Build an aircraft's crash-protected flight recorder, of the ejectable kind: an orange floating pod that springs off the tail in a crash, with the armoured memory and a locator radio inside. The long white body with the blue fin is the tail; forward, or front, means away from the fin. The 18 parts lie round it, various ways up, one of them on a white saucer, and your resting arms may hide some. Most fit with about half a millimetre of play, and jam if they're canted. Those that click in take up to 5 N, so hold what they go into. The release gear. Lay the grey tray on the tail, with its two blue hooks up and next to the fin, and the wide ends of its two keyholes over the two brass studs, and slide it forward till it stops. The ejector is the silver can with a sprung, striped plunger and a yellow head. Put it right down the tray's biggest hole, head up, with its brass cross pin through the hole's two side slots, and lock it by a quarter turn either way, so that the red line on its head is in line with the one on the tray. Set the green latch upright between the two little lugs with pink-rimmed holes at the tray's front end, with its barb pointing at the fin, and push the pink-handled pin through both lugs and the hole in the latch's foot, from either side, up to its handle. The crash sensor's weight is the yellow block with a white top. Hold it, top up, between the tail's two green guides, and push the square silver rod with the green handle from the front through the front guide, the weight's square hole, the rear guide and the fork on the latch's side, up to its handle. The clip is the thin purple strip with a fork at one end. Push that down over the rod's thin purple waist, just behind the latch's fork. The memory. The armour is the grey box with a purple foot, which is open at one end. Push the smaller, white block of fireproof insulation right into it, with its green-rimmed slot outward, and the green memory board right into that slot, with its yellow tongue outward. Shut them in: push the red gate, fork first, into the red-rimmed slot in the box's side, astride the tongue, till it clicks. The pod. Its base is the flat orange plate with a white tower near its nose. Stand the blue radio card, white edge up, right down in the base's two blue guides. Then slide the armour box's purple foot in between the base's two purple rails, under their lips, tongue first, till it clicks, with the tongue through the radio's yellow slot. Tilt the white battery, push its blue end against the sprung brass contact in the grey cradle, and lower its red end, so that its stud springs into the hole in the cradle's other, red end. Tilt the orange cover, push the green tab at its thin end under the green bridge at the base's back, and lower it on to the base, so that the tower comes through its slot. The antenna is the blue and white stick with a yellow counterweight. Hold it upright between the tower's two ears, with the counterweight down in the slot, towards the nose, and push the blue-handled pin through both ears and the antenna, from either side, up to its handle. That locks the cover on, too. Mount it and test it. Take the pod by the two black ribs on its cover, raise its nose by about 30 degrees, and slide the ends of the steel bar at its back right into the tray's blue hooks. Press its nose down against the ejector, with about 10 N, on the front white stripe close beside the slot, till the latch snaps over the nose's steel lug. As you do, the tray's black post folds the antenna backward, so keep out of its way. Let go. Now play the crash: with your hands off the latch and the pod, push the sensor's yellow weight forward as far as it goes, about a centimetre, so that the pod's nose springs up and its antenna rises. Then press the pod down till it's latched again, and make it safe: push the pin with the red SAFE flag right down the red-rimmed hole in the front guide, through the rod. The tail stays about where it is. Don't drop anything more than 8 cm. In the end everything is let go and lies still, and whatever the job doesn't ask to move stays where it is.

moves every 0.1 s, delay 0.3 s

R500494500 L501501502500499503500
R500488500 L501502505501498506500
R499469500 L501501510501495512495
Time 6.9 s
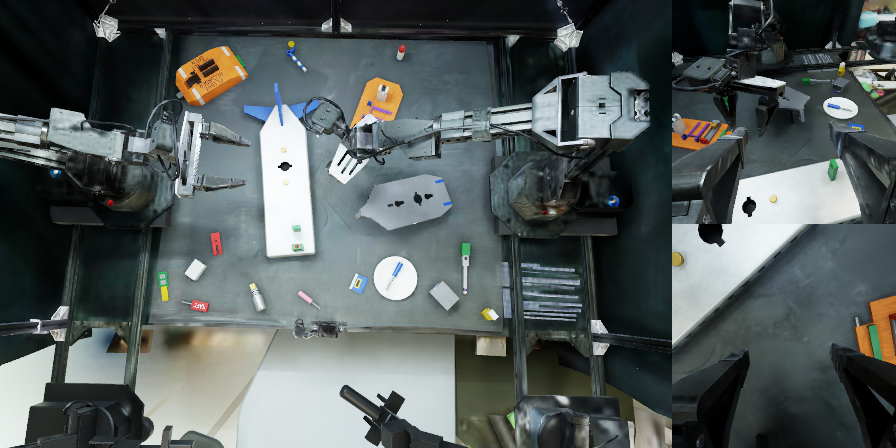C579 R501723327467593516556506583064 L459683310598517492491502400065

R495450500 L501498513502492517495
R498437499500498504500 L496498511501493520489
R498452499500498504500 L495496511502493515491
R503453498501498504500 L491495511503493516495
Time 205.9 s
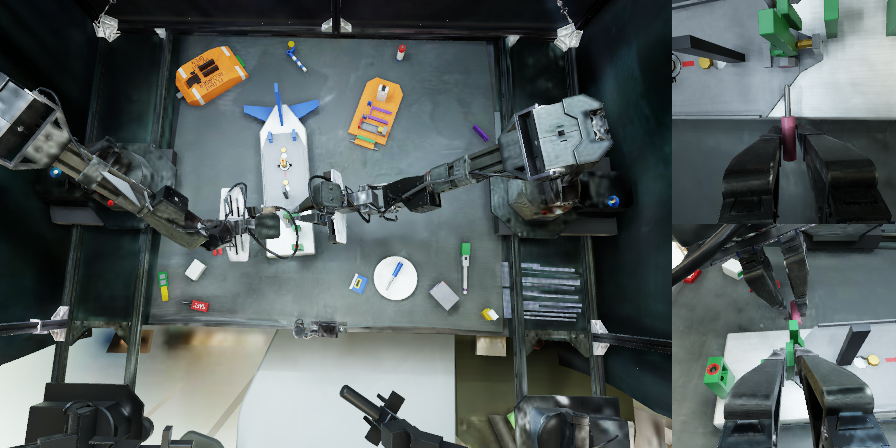C579 R475719294408539492493503600005 L455732295535588531507530405010

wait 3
R501501500
R501502500
R501503500
R502505500
R503508500
R504510500
R505514500
R505514500
R505515500
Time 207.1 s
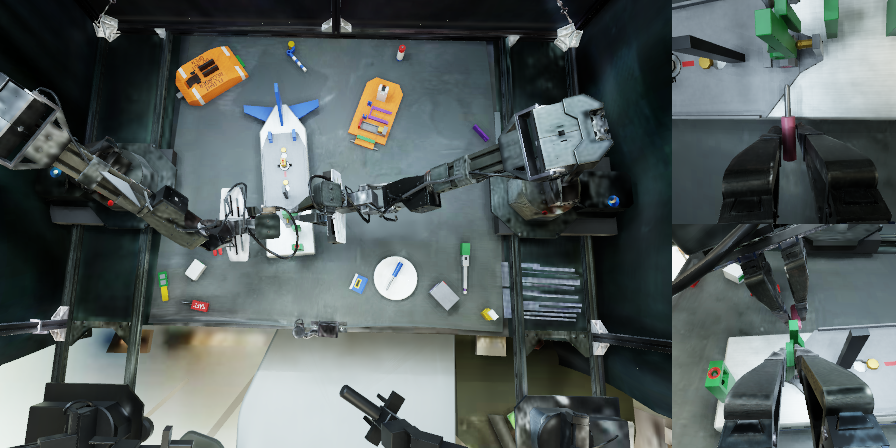C579 R474718294408538492493503600005 L455732295535588531507530405010

R505517500
R505518500
R500500500500500500496
R500500500
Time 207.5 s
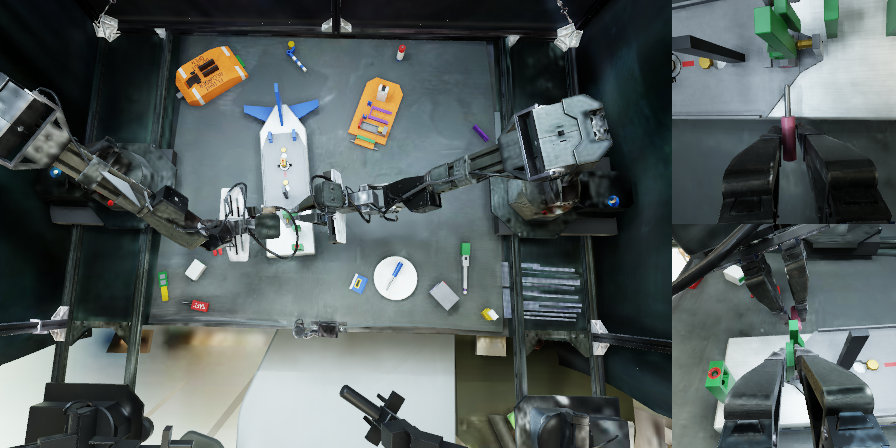C579 R474718294407537492493503600005 L455732295535588531507530405010

hold
hold
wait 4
R501502500
R501502500
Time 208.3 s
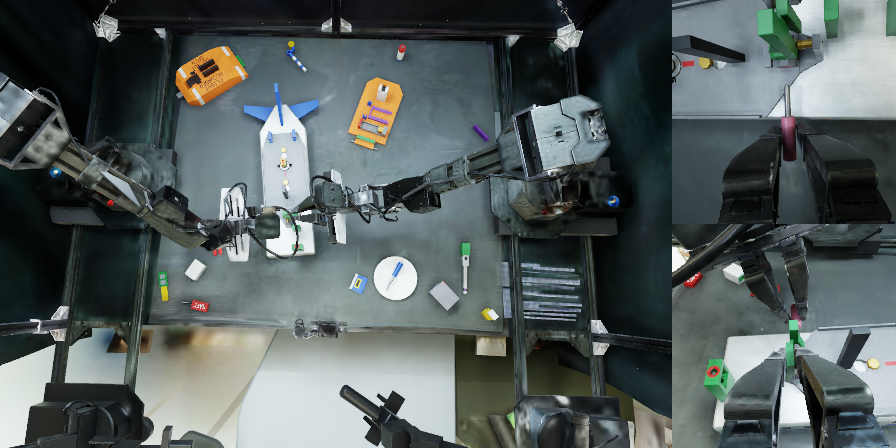C579 R474719294407537492493503600005 L455732295535588531507530405010

R501502500
R501502500
R501502500
R501502500
R501502500
R501502500
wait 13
R500499500
R500498500
hold
hold
hold
hold
R500498500
R500498501
R500498501
R500498500
R500498501
R500498500
R499497500
R500498500
hold
R499497500
R499497500
R499498500
R499497500
R499498501
R499498500
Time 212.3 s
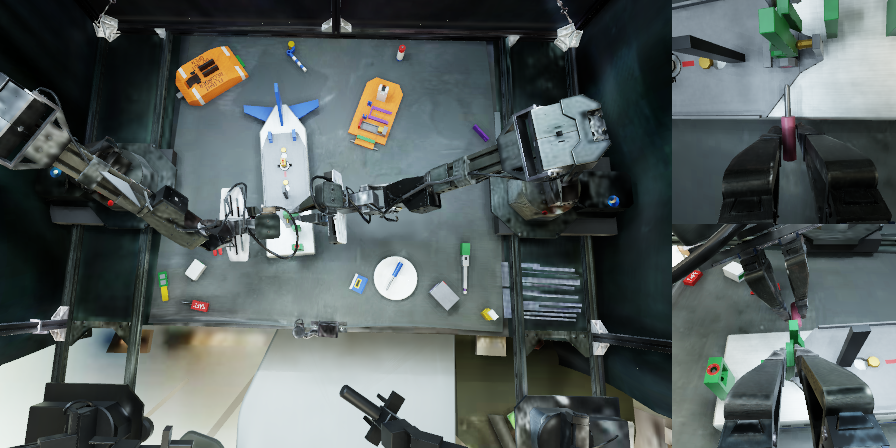C579 R475719294408537492493503600005 L455732295535588531507530405010

R499498500
R499498500
R499498500
R499498500
R499498500
R499498500
R500498500
R500498500499500499496
R500498500499499498496
R499498501499499497496
hold
R498498500
R498498500
R498499501
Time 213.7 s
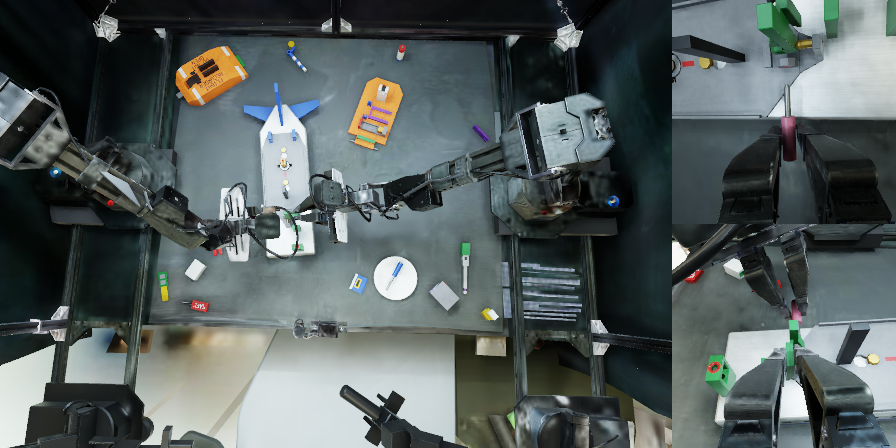C579 R475719294409540491492504600005 L455732295535588531507530405010

R498498500
R498499501
R498498500
R498498500
R498498500
R498498500
R498498500
R498498500
R498499500
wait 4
R498499500499500500496
R497497500
R498498500
hold
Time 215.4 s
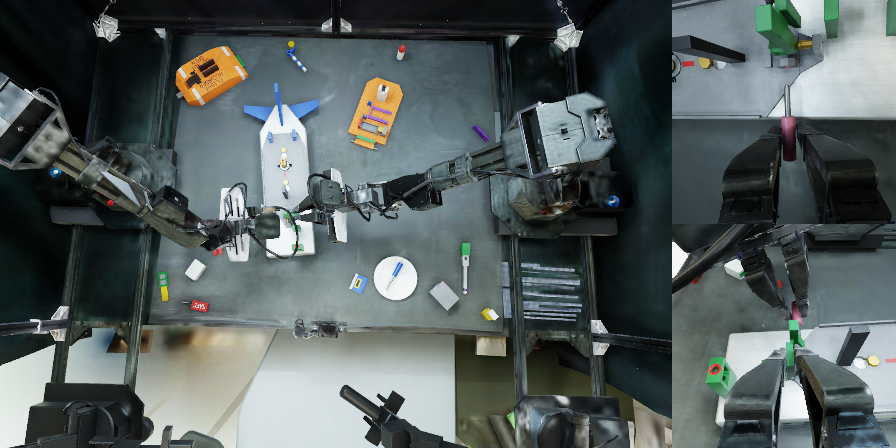C579 R475718294409540491492505600005 L455732295535588531507530405010

hold
R500500500
hold
hold
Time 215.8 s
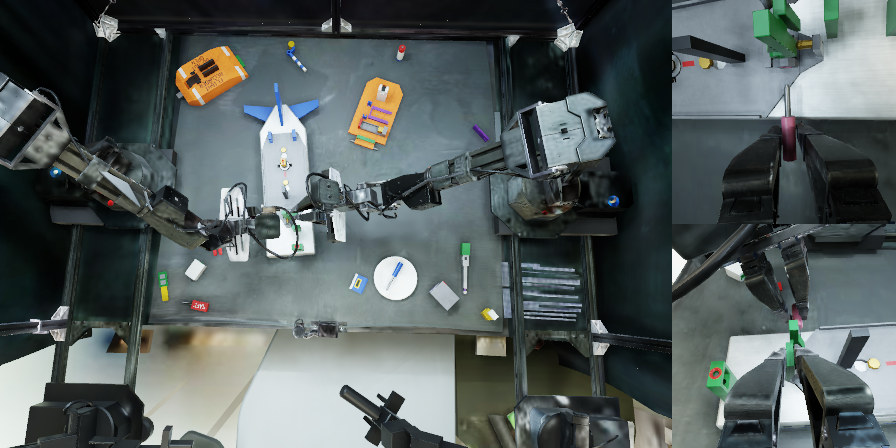C579 R474718294409540490492505600005 L455732295535588531507530405010

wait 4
R500502500
R500504500
R501507500
R501508500
R501512500
R502515500
R502515500
R502514500
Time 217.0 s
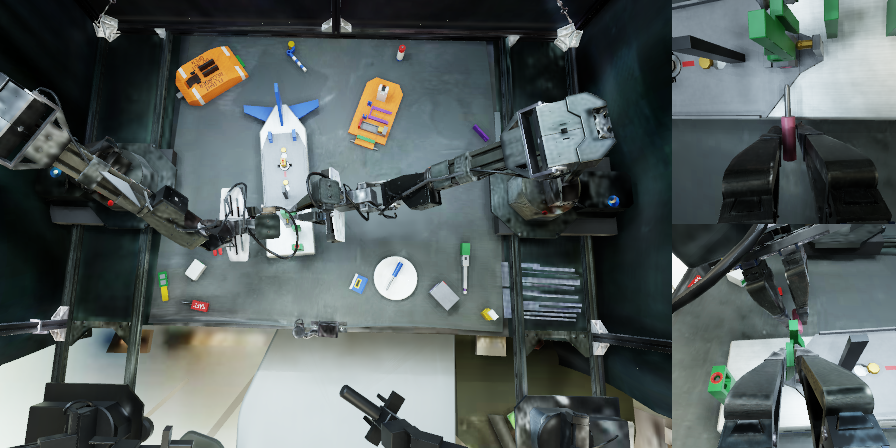C579 R474717294408538490492505600005 L455732295535588531507530405010

R502515500
R503515500
R503515500
R503517500
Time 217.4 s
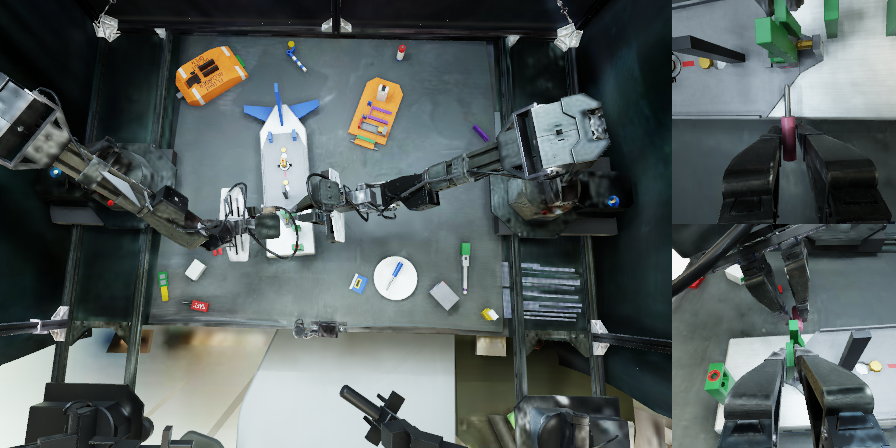C579 R473719294408538490492505600005 L455732295535588531507530405010

R504518500
R504519500
R505522500500500497496
R506522500500500496496
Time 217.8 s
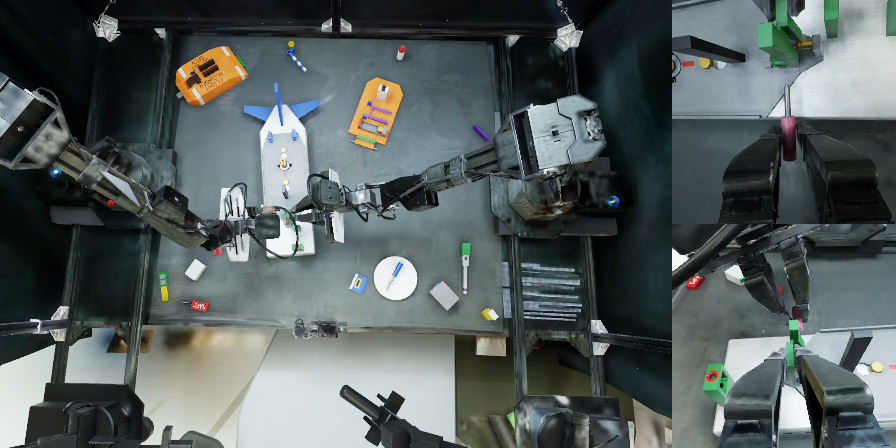C579 R473719294407536490492505600005 L455732295535588531507530405010

R507524500500500495496
R508526500500500495496
R510529500500500494496
R500500500500500500496
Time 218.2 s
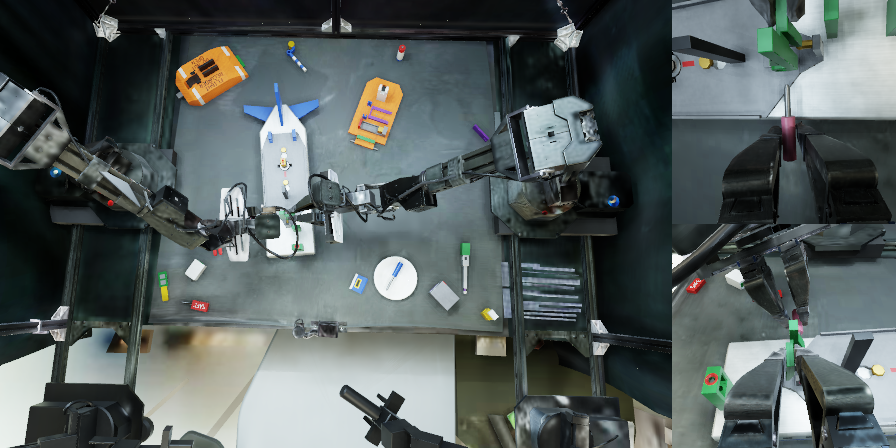C579 R472719294407534490492505600005 L455732295535588531507530405010

R500500500
R501503500
R502503500
R502504500
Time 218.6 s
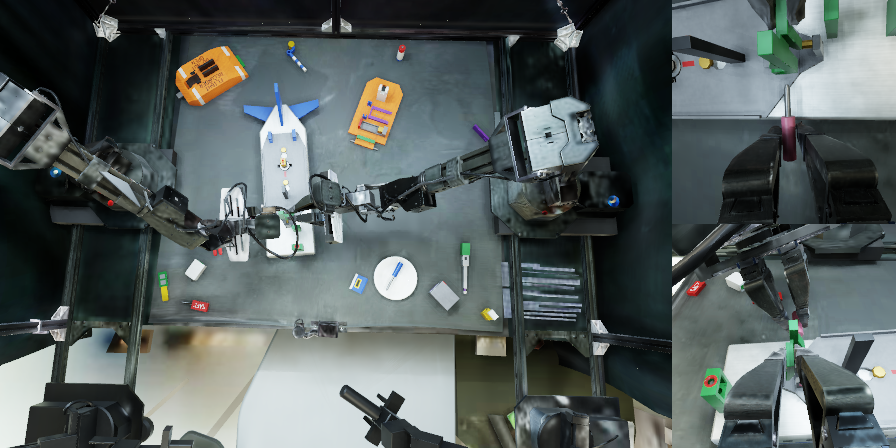C579 R472719294406533490492506599005 L455732295535588531507530405010

R502503500
R502504500
R502504500
R502504500
R502504500
R502504500
R501503501
R502503500
R501503500
R501502500
R501503500
R501503500
R501503500
R501503500
R501503500
R501503500
R501502501
R501503500
R501502500
R501502500
R501502500
R501502500
hold
hold
R501502501
R502501500
R503501500
R503501500
R503501500
R502500500
R502500500
R502500500
R500500500
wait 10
R499500500
R498500500
R498500500
R498500500
R497500500
R497499500
R496499500
R496499500
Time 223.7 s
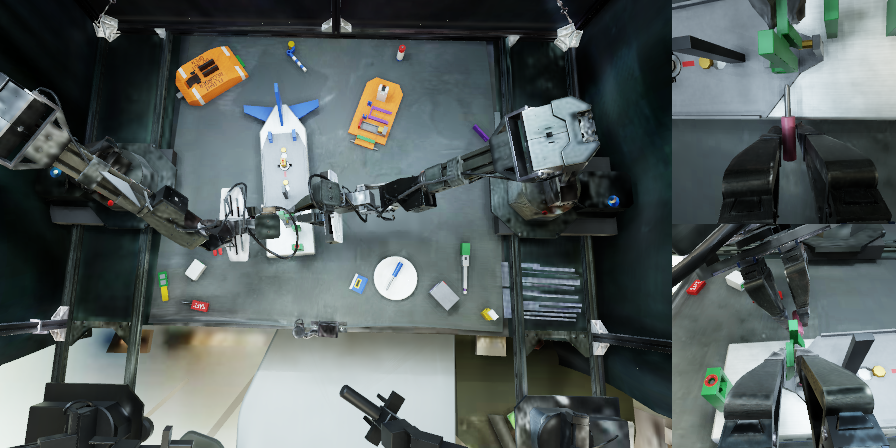C579 R472719294406533490492506599005 L455732295535588531507530405010

R497499500
R497498500
R497498500
R500500500
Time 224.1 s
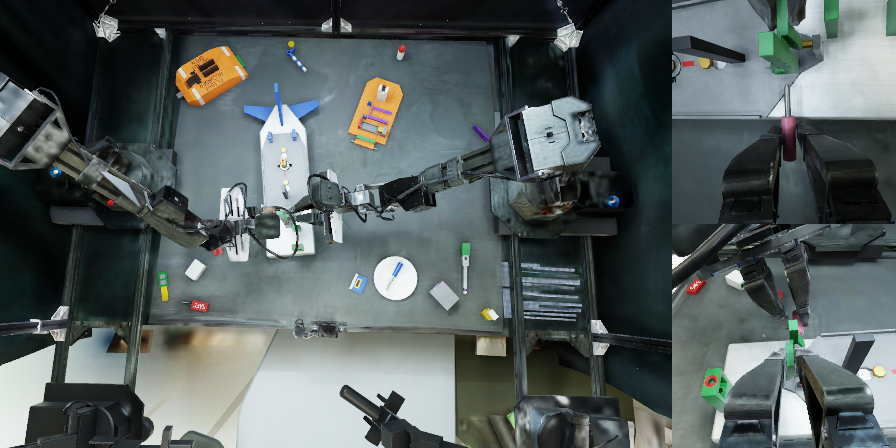C579 R472719294406534490492506599005 L455732295535588531507530405010

R500500500
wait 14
R500498500
R500497500
R500497500
R500497500
R500497500
R500497500
R500497500
R500497500
R500497500
R500497500
R500497500
R500497500
R500497500
R500497501
R500497500
R500497500
R500497500
R500497500
R500497500
R500497501
R500497500
R500497500
R500497500
R500497500
R500497501
R500497500
R500497500
R500497500
R499497500
R501497500500500499496
R502498500
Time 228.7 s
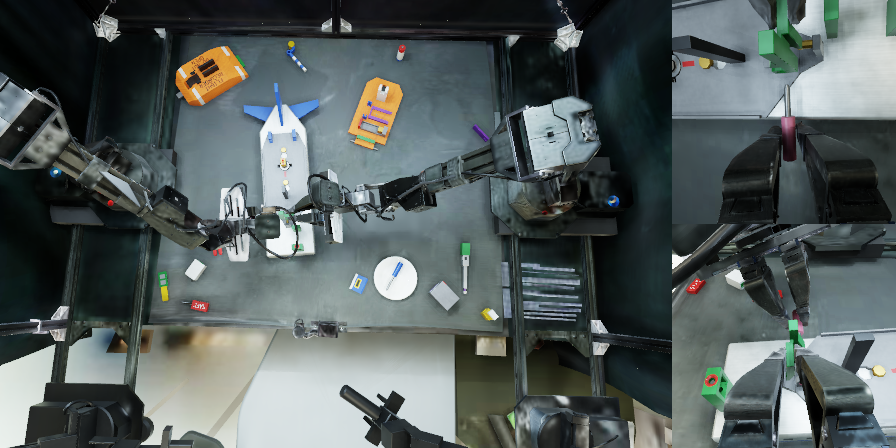C579 R472719294407534490492506599005 L455732295535588531507530405010

R504497500500499497496
R506497500499499495496
R505497501499500496496
R504497500499500497496
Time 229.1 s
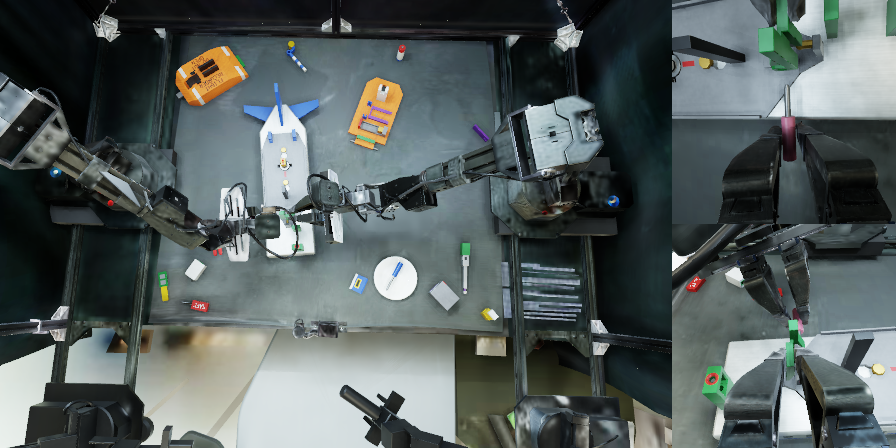C579 R473719294407536490491505599005 L455732295535588531507530405010

R502498501
R501498501
R500497500
R500498501
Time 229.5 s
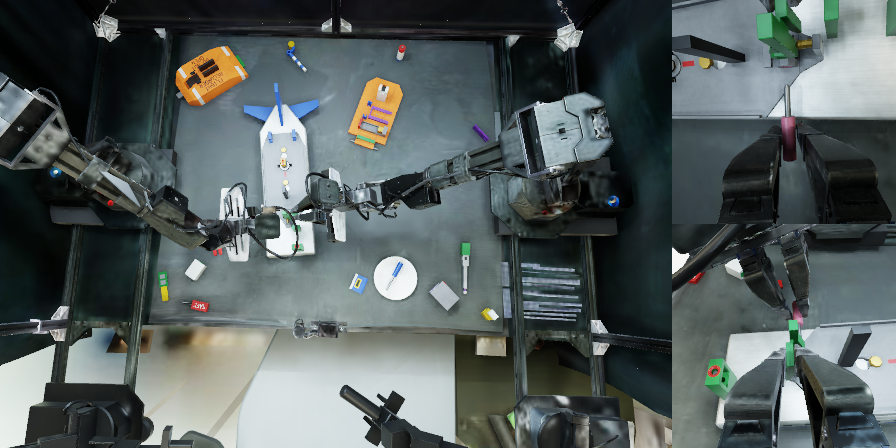C579 R474719294409540490491506599005 L455732295535588531507530405010

R500498501
R500498501
R500498500
R500498501
R500498501
R500498500
R500498500
hold
R499498500
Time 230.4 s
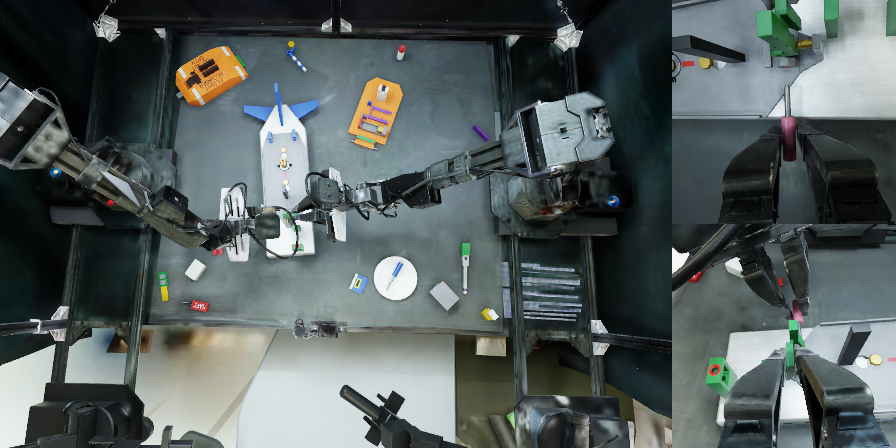C579 R474719294409541489491507599005 L455732295535588531507530405010

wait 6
R500501500
R500503500
R500505500
R500507500
R501510500
R501513500
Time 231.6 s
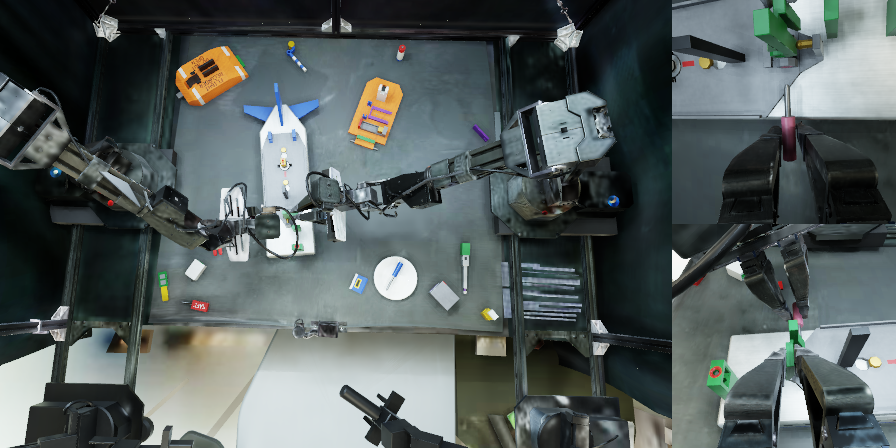C579 R474718294409540489491507599005 L455732295535588531507530405010

R502516500
R502516500
R502517500
R502517500
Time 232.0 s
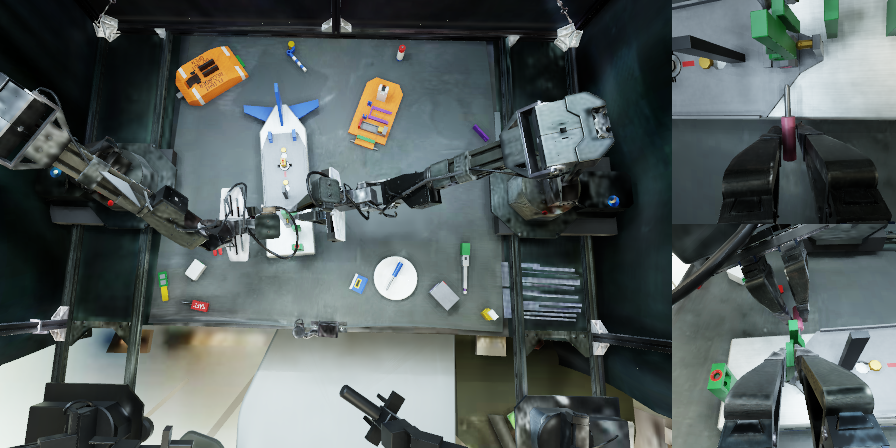C579 R474718294408538489491507599005 L455732295535588531507530405010

R503517500
R503518500
R503520500501500497496
R504521500501500497496
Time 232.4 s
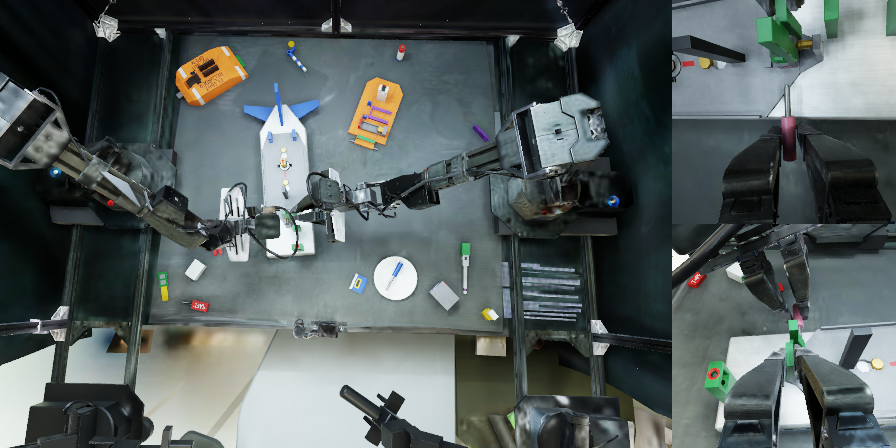C579 R474719294408538489491507599005 L455732295535588531507530405010

R505523500501500496496
R505522500501500495496
R507525500501499495496
R508528499501499495496
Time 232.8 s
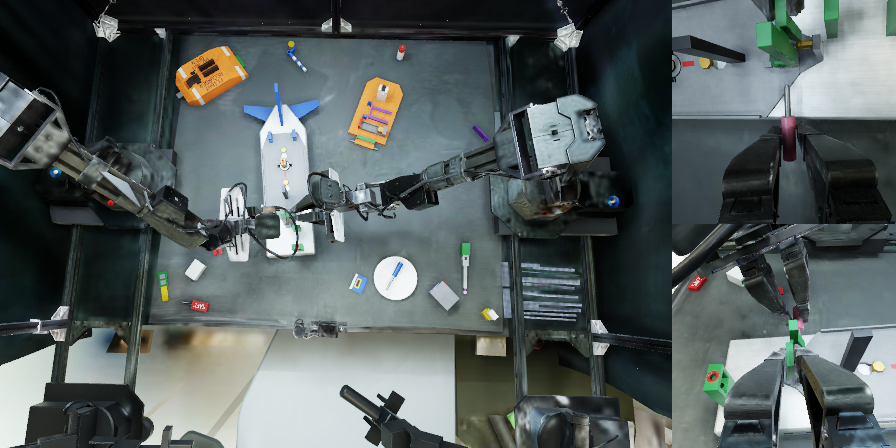C579 R473719294407536489491507599005 L455732295535588531507530405010

R508531500501500494496
R500500500500500500496
R500500500
R501503500
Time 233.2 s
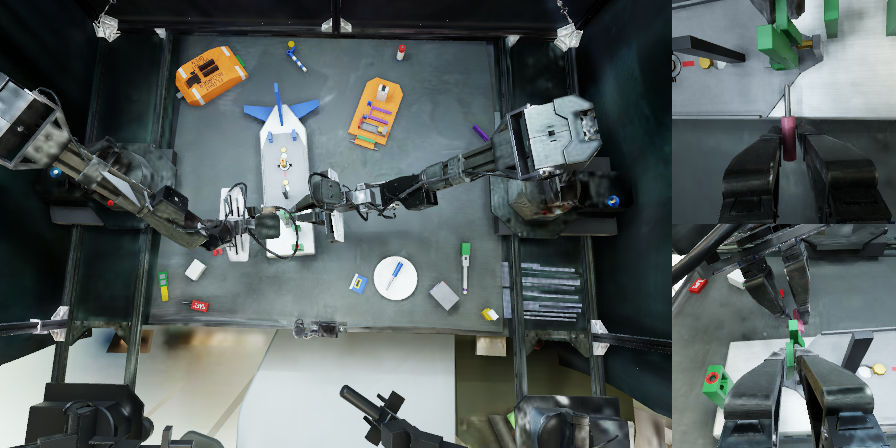C579 R473719294407534489491507599005 L455732295535588531507530405010

R501504501
R501504501
R501504501
R501504500
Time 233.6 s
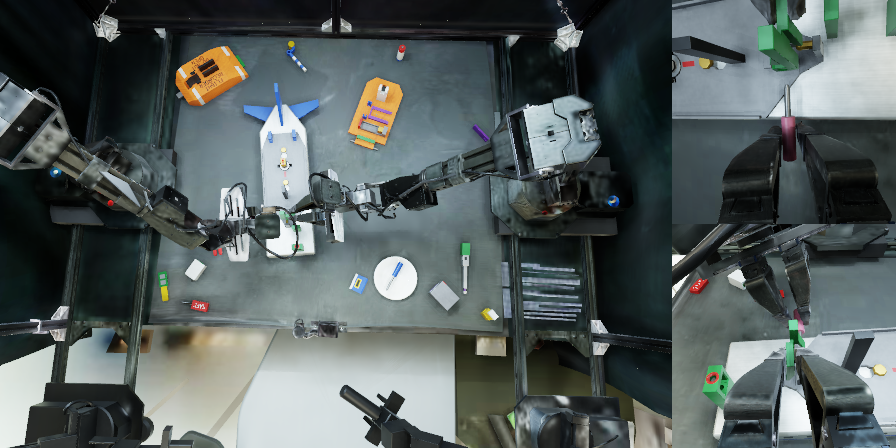C579 R473719294407534489490507599005 L455732295535588531507530405010

R501504500
R501503501
R501503501
R501504501
R501504501
R501504501
R501504501
R501504501
R501504501
R501504500
R501503500
R501502501
R501502501
R501502500
R501502500
R501502500
R501503500
R501503501
R501503500
R500502500
hold
R501502500
R501502500
R501501500
R502501500
R503501500
R502501500
hold
R502501500
hold
R500500500
R500500500
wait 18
R499501500
R498499500
R498499500
R498499500
R497499500
R496499500
R496498500
R496499500
R497498500
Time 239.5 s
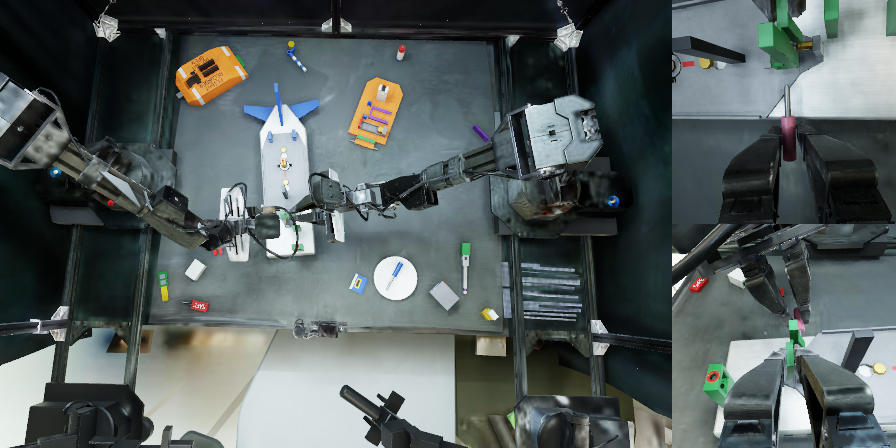C579 R473719294407535489490507599005 L455732295535588531507530405010

R496497500
R496497500
R500500500
R500500500
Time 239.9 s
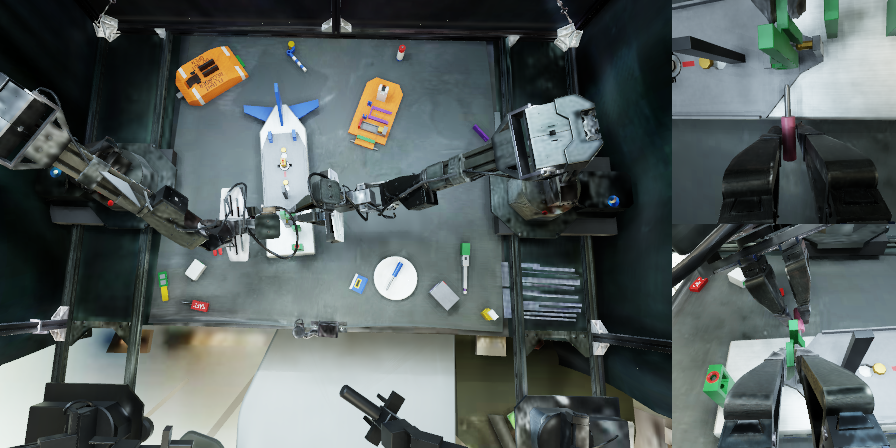C579 R473719294407535489491507599005 L455732295535588531507530405010

hold
hold
hold
hold
hold
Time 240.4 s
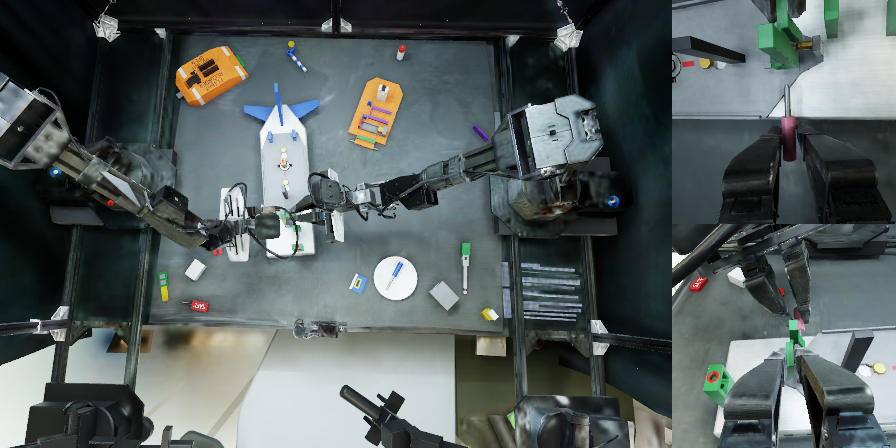C579 R473719294407535489491507599005 L455732295535588531507530405010

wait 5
R500498500
R500497500
R500496500
R500496500
R499496500
R499496500
R500496500
R500496500
R499496500
R499496500
R500496500
R500496500
R499496500
R499496500
R499496500
R500496500
R500496500
R500497500
R500497500
R500496500500500499496
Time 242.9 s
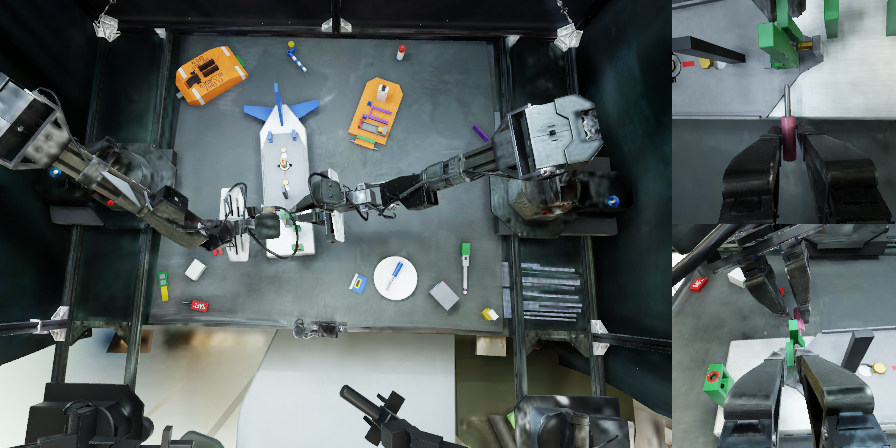C579 R473719294407535489491507599006 L455732295535588531507530405010

R501496500500500498496
R502495500500500496496
R503494500500500495496
R502494500500500496496
R501494500
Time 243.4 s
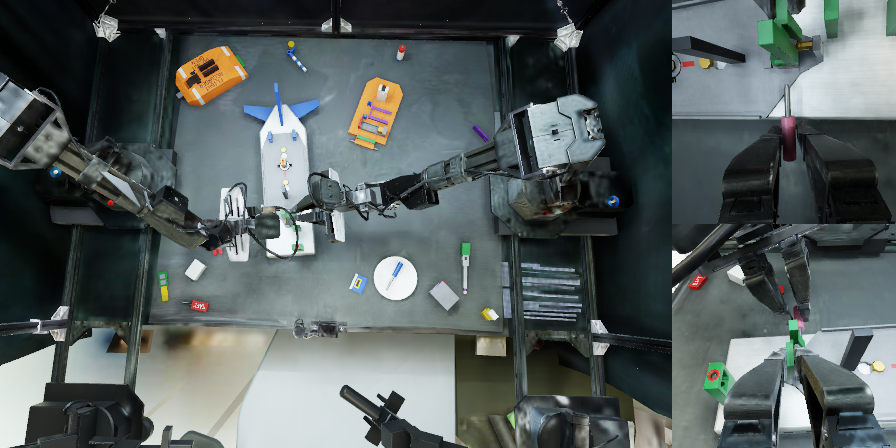C579 R473719294408537489491507599006 L455732295535588531507530405010

R499491499
R499491499
R499492500
R499491500
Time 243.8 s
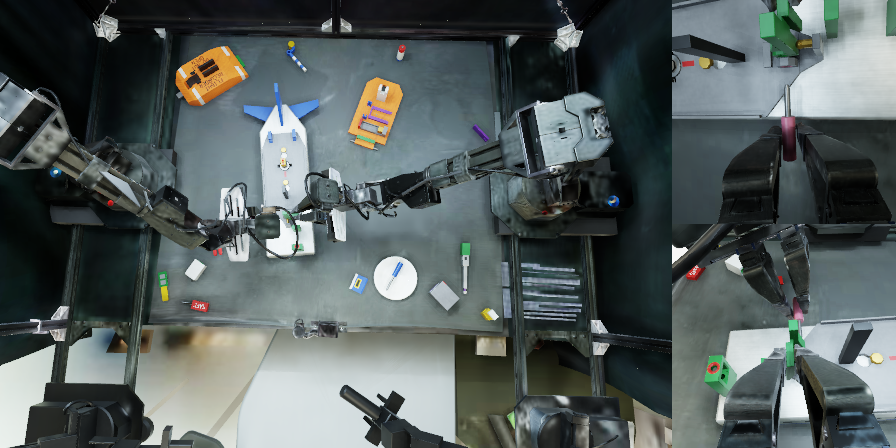C579 R475720294410542489491507599006 L455732295535588531507530405010

R499491499
R499491499
R499491499
R499491499
R499491500
R499491499
R499491499
R499491499
R499492500
R499492500
R499491499
R499492499
R499492499
R499492499
R499492500
R499492499
R499492500
R499492500
R499492500
R499492500
R499492500
R499492500
R499492500
R499492500
R499492500
R499492500
R499492500
R499494500
R499496500
R499497500
R500499500
R503502500500500499496
R505503501500501498496
R507506501
R506506500
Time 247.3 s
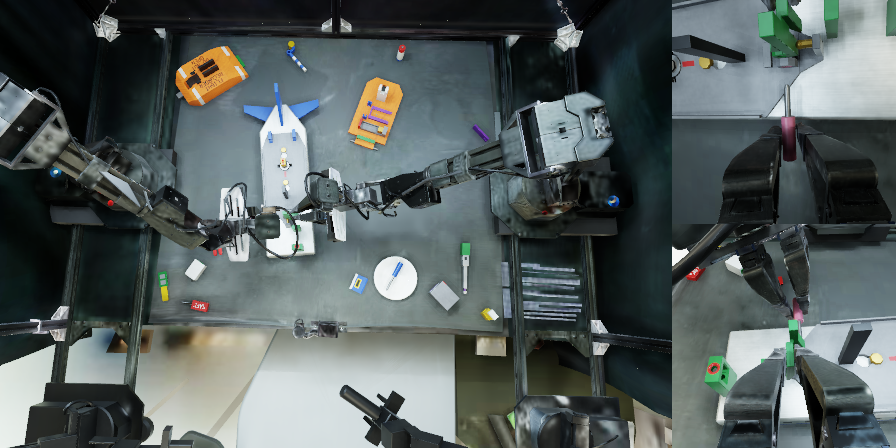C579 R475719294410542489491507599005 L455732295535588531507530405010

R506508499
R505510499
R505511499
R505513499501498498496
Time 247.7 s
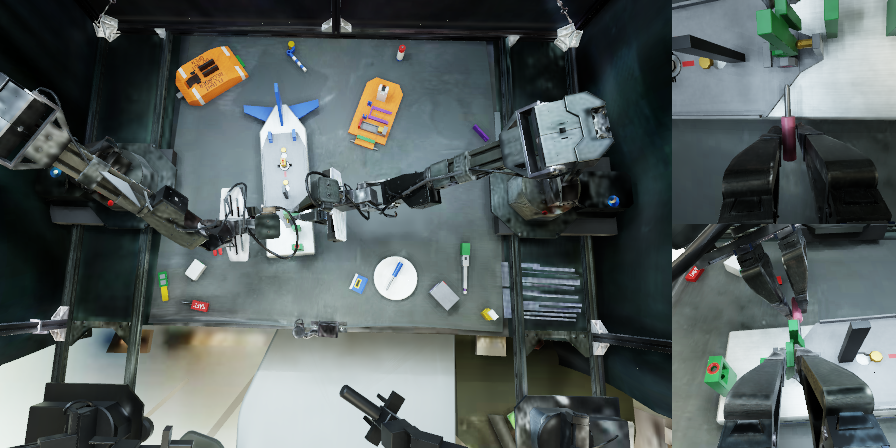C579 R475719294410542490492508599005 L455732295535588531507530405010

R505515498501498497496
R506515499
R507516500
R507515499
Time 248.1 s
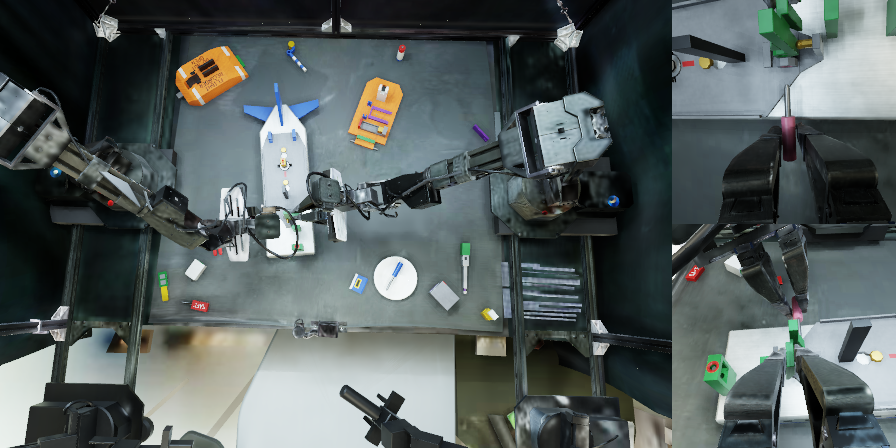C579 R475720294409541489492507599005 L455732295535588531507530405010

R507516500500500497496
R507517500500500497496
R507518500501500497496
R500500500500500500496
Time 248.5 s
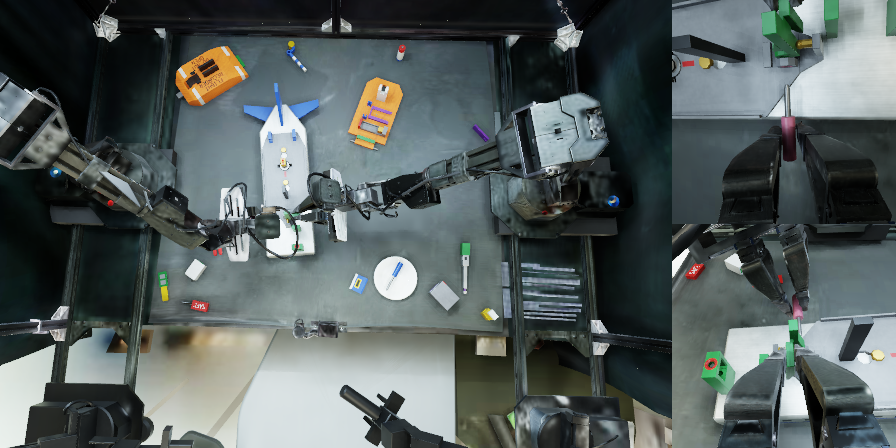C579 R475721294409540489491507599005 L455732295535588531507530405010

R500500500
hold
hold
hold
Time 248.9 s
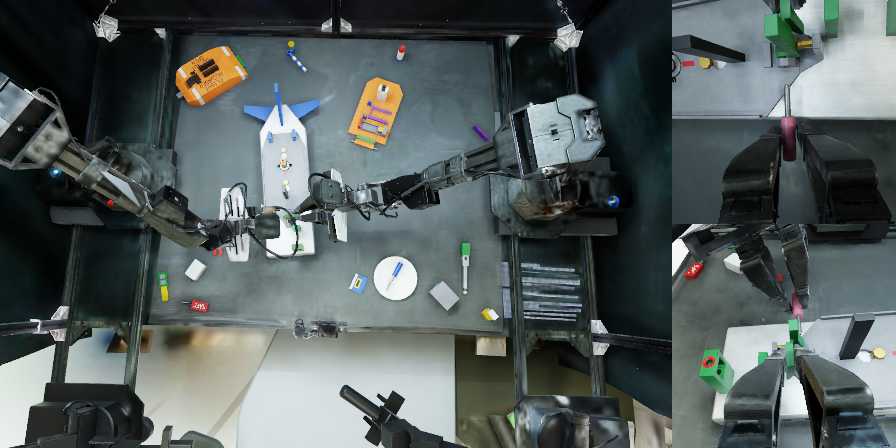C579 R475722294409540489491507599005 L455732295535588531507530405010

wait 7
R500502499
R499503498
R499503499
R499502499
R499502499
hold
R499502499
hold
hold
hold
hold
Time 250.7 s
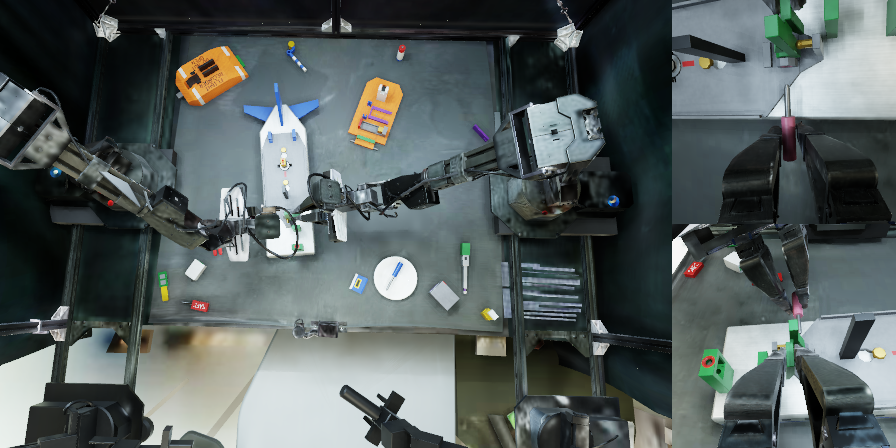C579 R475722294409540489491507599005 L455732295535588531507530405010

hold
hold
hold
hold
hold
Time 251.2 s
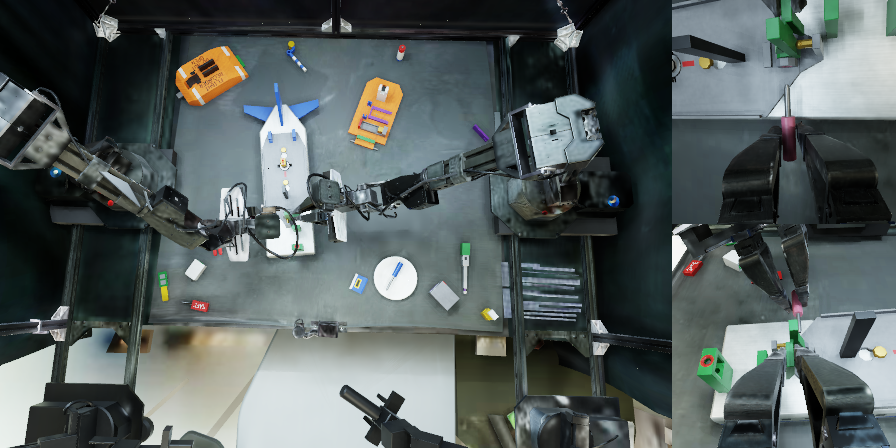C579 R475723294409541489491507599005 L455732295535588531507530405010

hold
L501500500
L502501500
L506501500
L508502500
L508501500
L507500501
L506500501
L505500501
L505499501
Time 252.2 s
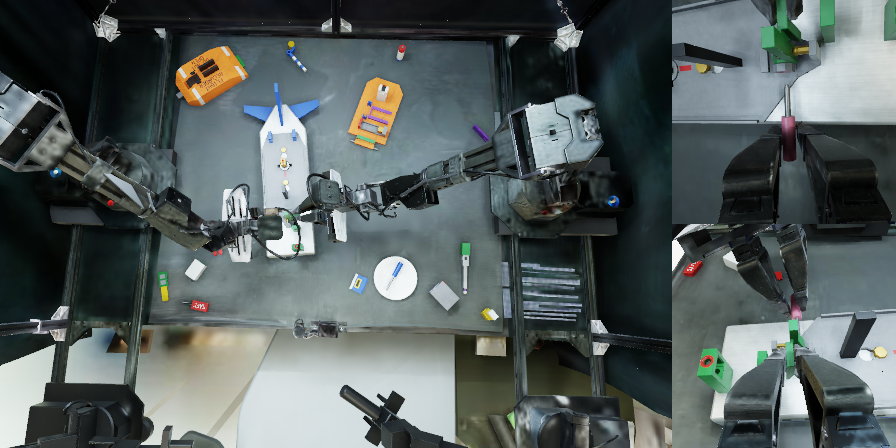C579 R475723294409541489491507599005 L457732294535588531506531405010

L504499501
L504499501
L503500501
L504500502
L504499501
L503500502
L503500502
L504499501
L504499501
L503500502
L503500502
L503500502
L503500502
L503500502
L503499501
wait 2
